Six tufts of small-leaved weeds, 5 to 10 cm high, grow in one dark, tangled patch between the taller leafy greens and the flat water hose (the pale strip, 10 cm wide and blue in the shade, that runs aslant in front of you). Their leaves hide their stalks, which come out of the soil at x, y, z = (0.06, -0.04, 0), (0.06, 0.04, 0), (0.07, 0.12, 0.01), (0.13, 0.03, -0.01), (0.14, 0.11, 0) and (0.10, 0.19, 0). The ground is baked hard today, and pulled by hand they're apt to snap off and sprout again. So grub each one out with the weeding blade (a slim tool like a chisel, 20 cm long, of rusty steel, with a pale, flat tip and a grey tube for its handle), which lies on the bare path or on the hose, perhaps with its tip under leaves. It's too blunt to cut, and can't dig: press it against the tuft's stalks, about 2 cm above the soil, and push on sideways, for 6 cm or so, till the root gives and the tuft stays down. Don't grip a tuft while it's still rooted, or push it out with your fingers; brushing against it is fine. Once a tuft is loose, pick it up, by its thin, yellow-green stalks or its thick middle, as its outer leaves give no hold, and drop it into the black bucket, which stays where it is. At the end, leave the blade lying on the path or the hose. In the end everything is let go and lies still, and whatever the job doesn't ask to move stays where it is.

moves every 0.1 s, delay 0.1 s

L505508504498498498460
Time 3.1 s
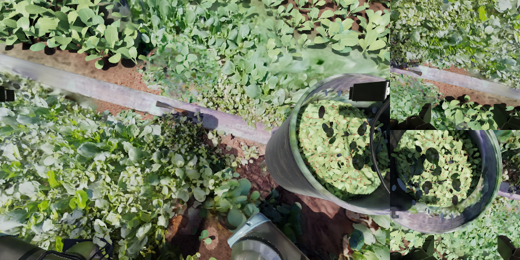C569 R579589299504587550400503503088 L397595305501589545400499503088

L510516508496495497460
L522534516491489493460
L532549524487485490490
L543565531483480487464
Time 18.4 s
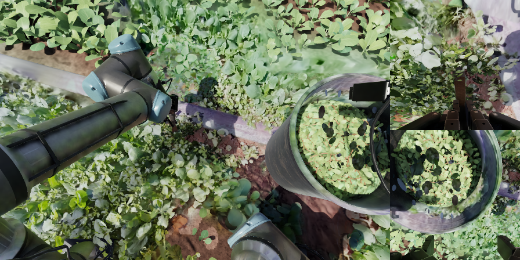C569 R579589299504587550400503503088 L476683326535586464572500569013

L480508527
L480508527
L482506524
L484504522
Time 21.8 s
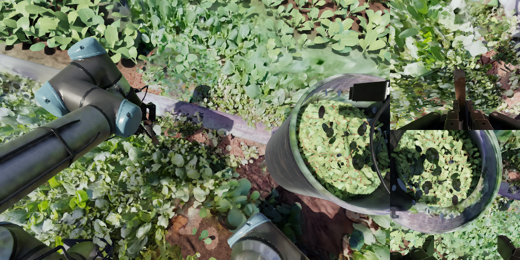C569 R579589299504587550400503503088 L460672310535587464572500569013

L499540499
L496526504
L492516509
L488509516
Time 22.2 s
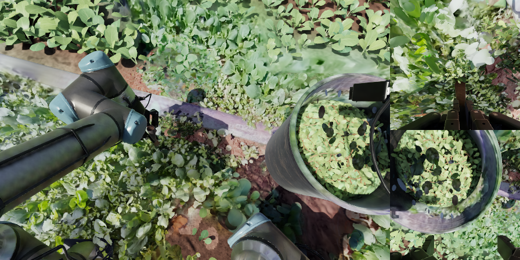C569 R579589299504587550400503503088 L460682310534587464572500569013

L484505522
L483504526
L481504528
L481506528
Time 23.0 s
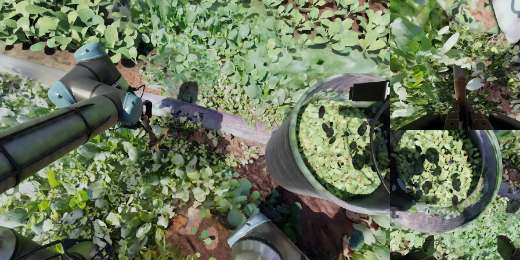C569 R579589299504587550400503503088 L453685321534587464572500569013

L483504524
L487496517
L490489512
L493468506
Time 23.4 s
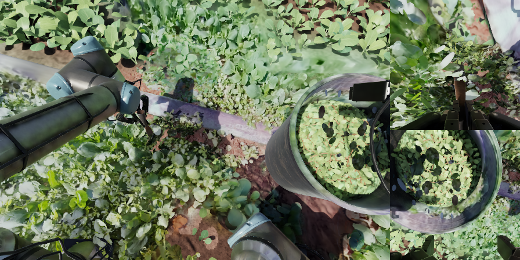C569 R579589299504587550400503503088 L449685327534587464572500569013

L496449503
L508434492
L519426482
L537441465
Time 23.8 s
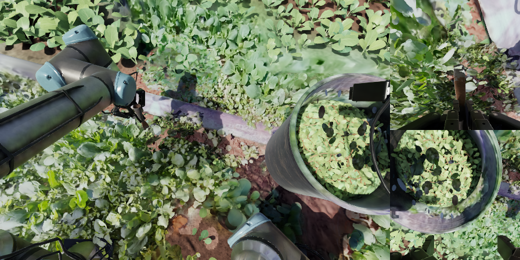C569 R579589299504587550400503503088 L449675327534587464572500569013

L552458451
L561475443
L564488438
L559494443
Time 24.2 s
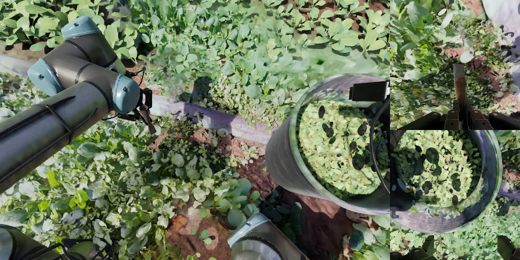C569 R579589299504587550400503503088 L460663317534587464572500569013

L552498449
L540499461
L530500470
L519500481
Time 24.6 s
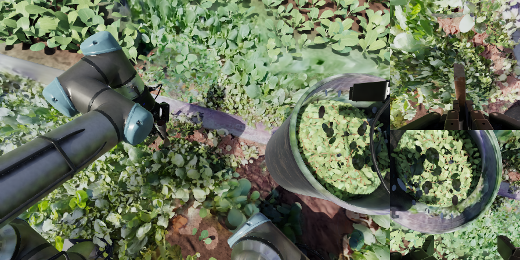C569 R579589299504587550400503503088 L473662305534587464572500569013

L511500489
L506500494
L503500497
hold
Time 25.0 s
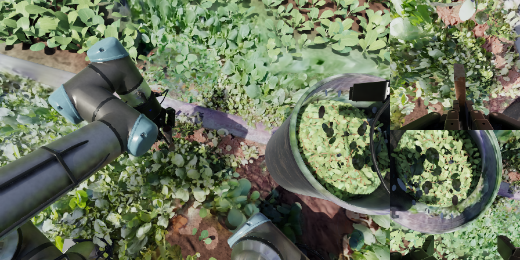C569 R579589299504587550400503503088 L477662301534587464572500569013

hold
hold
L498500501
L498500501
L498500501
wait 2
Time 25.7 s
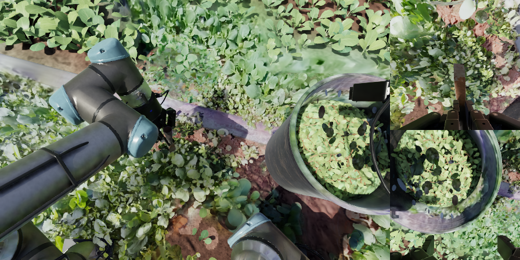C569 R579589299504587550400503503088 L477662301534587464572500569013

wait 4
L501506501
L501513501
L501529501
L500545500
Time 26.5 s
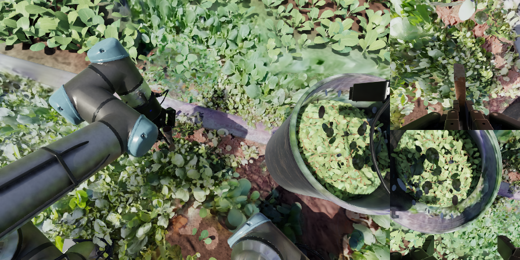C569 R579589299504587550400503503088 L477663302534587464572500569013

L499552500
L499554500
L499545500
L499536500
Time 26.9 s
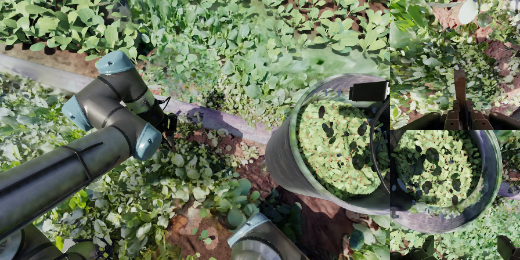C569 R579589299504587550400503503088 L477674302534587464572500569013

L496524505
L493515511
L489509518
L487505523
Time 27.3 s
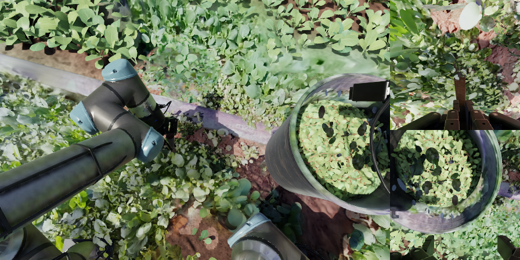C569 R579589299504587550400503503088 L476681303534587464572500569013

L485504527
L484504528
L484506529
L483508529
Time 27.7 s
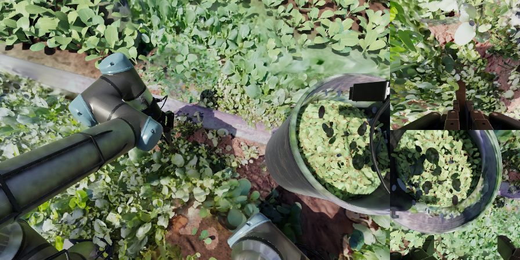C569 R579589299504587550400503503088 L473681309534587464572500569013

L483508530
L483507530
L485505527
L486504525
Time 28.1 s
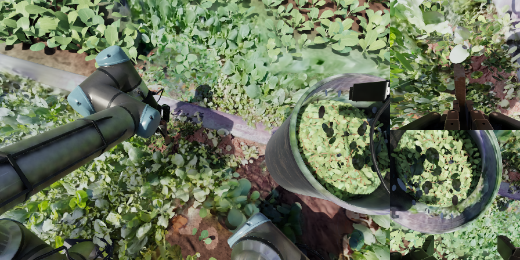C569 R579589299504587550400503503088 L469683316534587464572500569013

L490496517
L494489511
L497469506
L499452502
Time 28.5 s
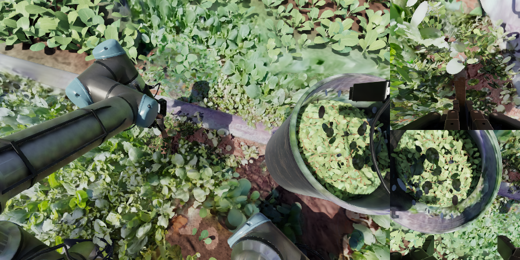C569 R579589299504587550400503503088 L466682321534587464572500569013

L512439492
L524433481
L542447467
L557463455
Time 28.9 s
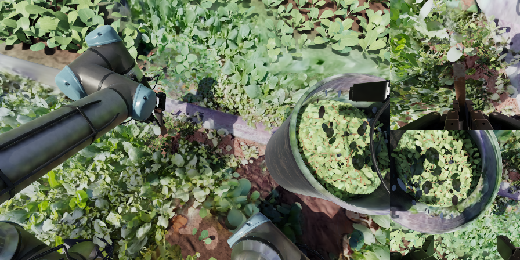C569 R579589299504587550400503503088 L468669320534587464572500569013

L564478449
L567490446
L561495451
L554498456
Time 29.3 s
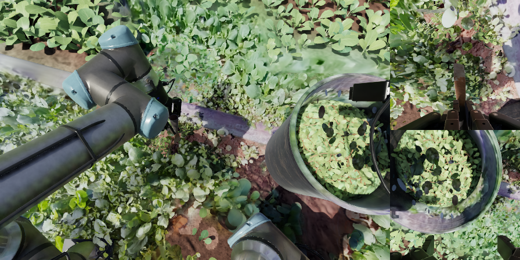C569 R579589299504587550400503503088 L483662309534587464572500569013

L541499466
L531500474
L519500483
L511500490
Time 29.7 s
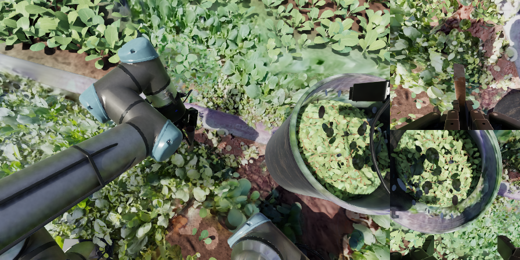C569 R579589299504587550400503503087 L494662300534587464572500569013

L506500494
L503500497
L502500498
hold
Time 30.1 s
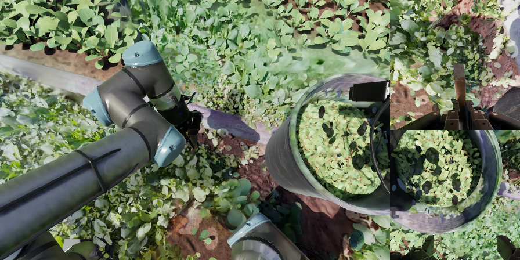C569 R579589299504587550400503503087 L496662299534587464572500569013

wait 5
L500507500501501500490
L500514500
L500533500
L501550500
L501557500
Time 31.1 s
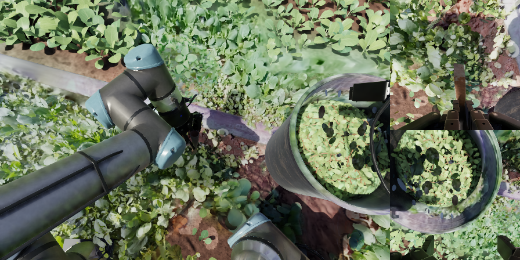C569 R579589299504587550400503503087 L496665298534587464573500569013

L501559499
L500550499
L500540499
L497526505
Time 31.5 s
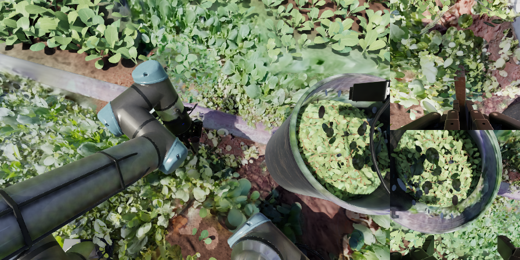C569 R579589299504587550400503503087 L496678298534587464573499568013

L494516511
L490509519
L487505525
L485504529
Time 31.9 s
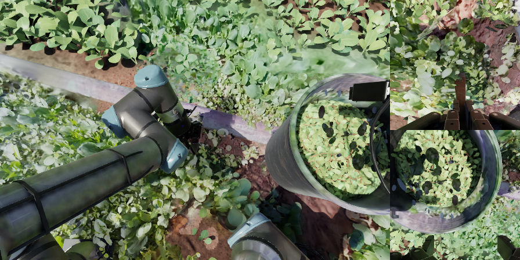C569 R579589299504587550400503503087 L495683300534587464573499568013

L484505530
L484507531
L484508531
L483508532
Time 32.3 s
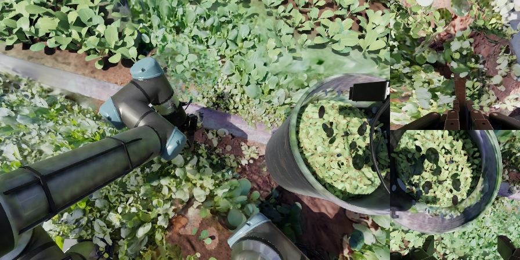C569 R579589299504587550400503503087 L492684307534587464573499568013

L483506532
L484504529
L485503527
L490495519
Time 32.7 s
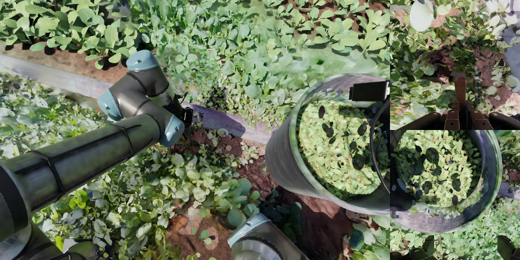C569 R579589299504587550400503503087 L488685314534587464573499568013

L493488513
L496468507
L498450504
L510436495
